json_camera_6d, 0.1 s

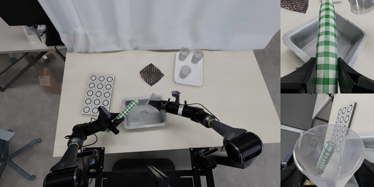R 70 49 827, -91 -23 36, 35 6 93, 63. L -111 129 852, 73 -21 65, 63 57 -52, 31. Camera 981, 2 -36 -93
{"right": {"position": [0.070, 0.049, 0.827], "rotation": [0.234, -0.972, -0.026, 0.353, 0.060, 0.934], "gripper": 0.063}, "left": {"position": [-0.111, 0.129, 0.852], "rotation": [0.262, -0.792, -0.552, 0.631, 0.573, -0.522], "gripper": 0.031}}

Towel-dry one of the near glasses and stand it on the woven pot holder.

{"right": {"position": [0.067, 0.032, 0.817], "rotation": [0.264, -0.964, -0.010, 0.298, 0.072, 0.952], "gripper": 0.022}, "left": {"position": [-0.106, 0.129, 0.846], "rotation": [0.242, -0.787, -0.567, 0.609, 0.578, -0.543], "gripper": 0.000}}
